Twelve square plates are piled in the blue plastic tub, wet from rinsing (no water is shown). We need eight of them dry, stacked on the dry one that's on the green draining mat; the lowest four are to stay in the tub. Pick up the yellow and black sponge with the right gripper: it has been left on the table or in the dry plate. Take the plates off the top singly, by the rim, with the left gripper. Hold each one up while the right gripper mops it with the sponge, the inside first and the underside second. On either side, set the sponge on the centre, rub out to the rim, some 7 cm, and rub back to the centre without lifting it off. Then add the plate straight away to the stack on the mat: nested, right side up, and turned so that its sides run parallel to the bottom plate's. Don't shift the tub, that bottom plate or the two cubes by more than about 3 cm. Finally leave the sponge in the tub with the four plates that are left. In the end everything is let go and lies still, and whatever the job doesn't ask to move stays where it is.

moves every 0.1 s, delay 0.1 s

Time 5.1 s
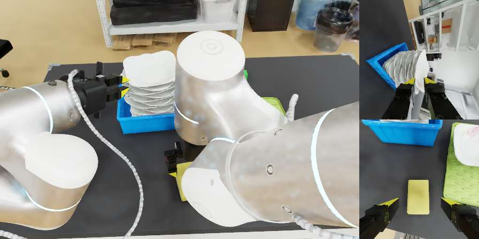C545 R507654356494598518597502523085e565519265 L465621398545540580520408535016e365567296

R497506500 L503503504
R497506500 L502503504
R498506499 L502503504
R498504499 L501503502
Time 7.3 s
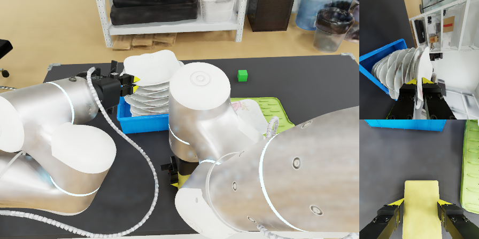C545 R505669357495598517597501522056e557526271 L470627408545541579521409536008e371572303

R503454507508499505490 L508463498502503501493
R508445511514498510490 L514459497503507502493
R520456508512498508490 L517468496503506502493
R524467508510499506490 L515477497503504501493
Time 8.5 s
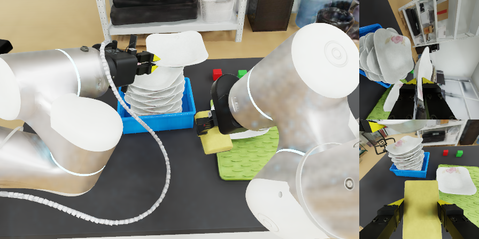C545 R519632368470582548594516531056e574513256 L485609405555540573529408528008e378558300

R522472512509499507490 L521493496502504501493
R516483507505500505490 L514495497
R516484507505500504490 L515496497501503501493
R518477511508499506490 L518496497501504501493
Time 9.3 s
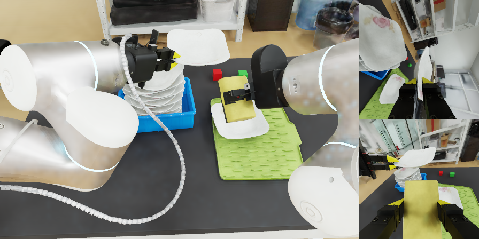C545 R531613376457565563589522539056e588511257 L498605402561539569533409523008e383556301

R524474515508500508490 L521495495501504501493
R516486509504500504490 L515495497501503500493
R516483510505500505490 L515496497501503500493
R516476512509498506490 L518496497502504501493
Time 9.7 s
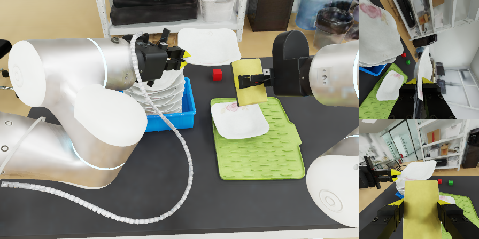C545 R538605381451555568587525543056e598511260 L504604401563539567535409521007e386555302

R522474515509499508490 L522494495502504501493
R515485509505500505490e532506507 L515495497501503501493
R514483511505500505490e532507507 L516496497501503501493
R507471513508498508490 L518495497502503501493
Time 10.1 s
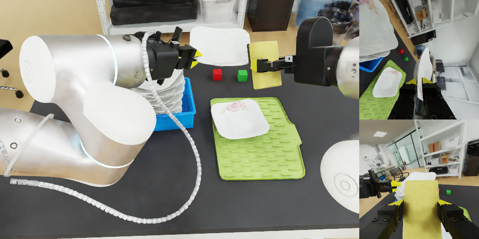C545 R545597385447543573585526547056e610513263 L510602400566539564537409518007e390554303

R517471517509499508490 L522495495502504501493
R517475520508499508490 L526495494502506501493
R515474522509499508490 L528494494502506502493
R511483517506500505490 L520494497501504501493
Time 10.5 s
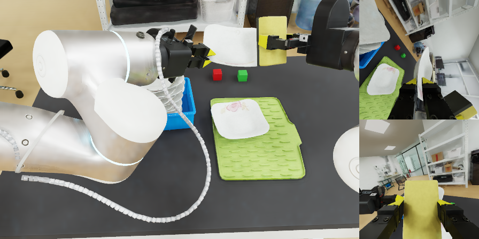C545 R550585392441528576580528553056e622518268 L519601398569539561539409513007e394554304

R500492517505500505490 L521493496502504501493
R490493519506498505490 L520494496502504501493
R490500519505498503490 L521496495501504501493
R492502515504500503490 L512497498
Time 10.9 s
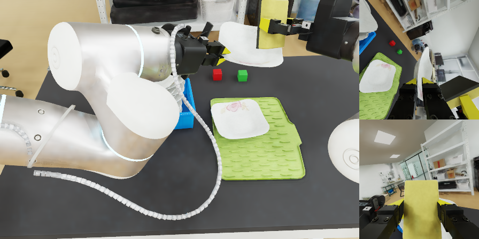C545 R549580400438516577577529556056e623523277 L528599396572539557542410509007e398552304

R490504510503500503490 L504498500
R489504507
R491503507502499501490
R493500506
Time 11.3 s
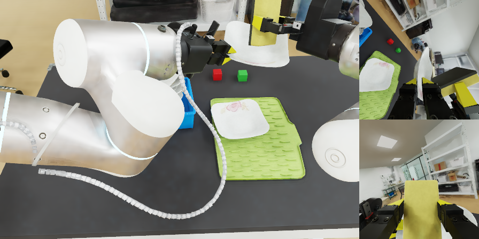C545 R546581402438511577577529557056e620525283 L529598396573539557542410509007e400552304

R495503505501500501490
R495501504502500501490
R494502504502499501490e499506509
R495502504e500506508
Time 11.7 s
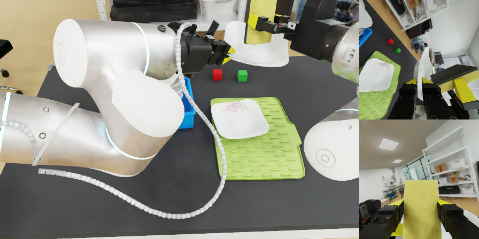C545 R544582404437508577576529559056e617527286 L529598396573539557542410509007e400552304

R497501503
R498500501
hold
hold
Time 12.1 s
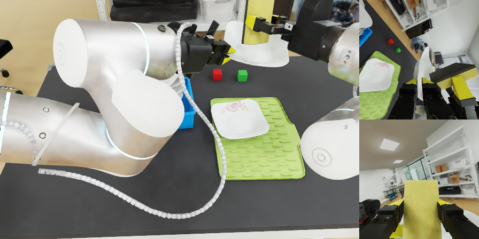C545 R543582405437508577576529559056e617529288 L529598396573539557542410509007e400552304

hold
R500507502497500503490
R501515504494499506490
R502520505493499506490
R504520506493500506490
R511512510495499505490
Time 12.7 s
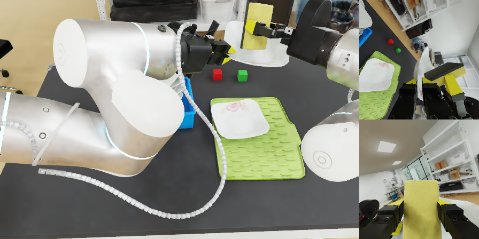C545 R544588406435509576572539557056e620532291 L529598396573539557542410509007e400552304

R519505514498499503490
R530500519499501502490
R529499519498501502490
R529491517
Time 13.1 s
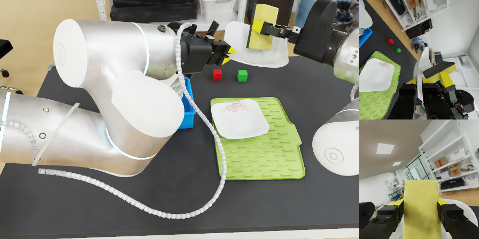C545 R551590412433509574569545557056e629537292 L529598396572539557542410509008e400552304

R529484515
R526485513
R524491513
R508503505499501502490
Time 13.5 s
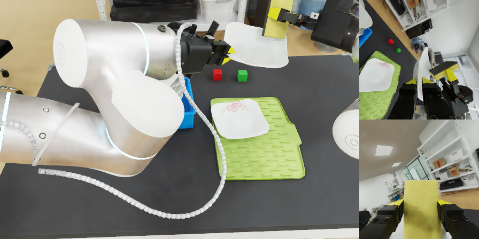C545 R558585416433509574569546556056e636540291 L529598396572539557542410509007e400552304

R495509497499501503490
R479515489
R472519486498499501490
R471514484
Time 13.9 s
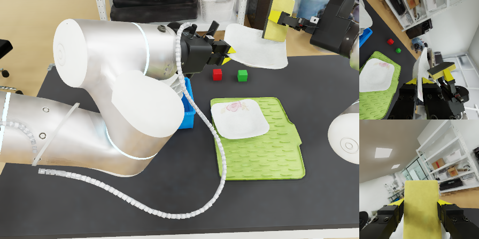C545 R557589416435507575568548555056e634540293 L529598396572539557542410509008e400552304

R471509483498498500490
R472503483
R474502483
R491489485500500499490 L500500500497500498493
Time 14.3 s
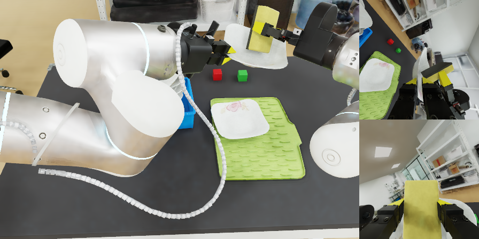C545 R547591409434508575567550554056e628537293 L529598396572539557542410509008e399552305

R509478488500501498490 L500500501495500496493
R516478494501503498490 L498499502496499497493
R522484493499503498490 L497499502493499496493
R527489490496503496490e525487469 L498499501490500493493
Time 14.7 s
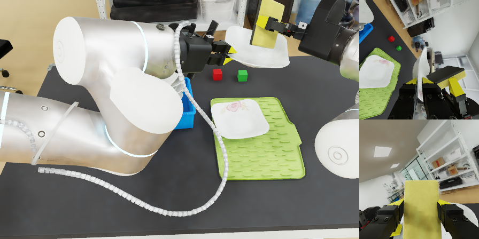C545 R550586405436511576570548552056e630531285 L529599396575540553538409516008e398553305

R535485490497504496490 L497496503490499493493
R534486488497503497490 L495498504489499492493
R536492487496504496490 L496497503489499492493
R533494489496504496490 L496498503490499492493
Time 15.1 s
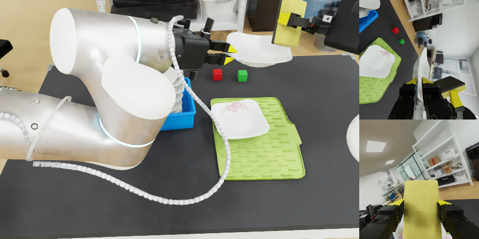C545 R562583402440519578575546546056e638527274 L529599396578540548529409529007e396553304

R525504487495503495490 L496498503488499491493
R524516486494504494490 L497499502485499489493
R513526486494504493490 L496498503485499490493
R502531487495503493490 L496498503485500490493
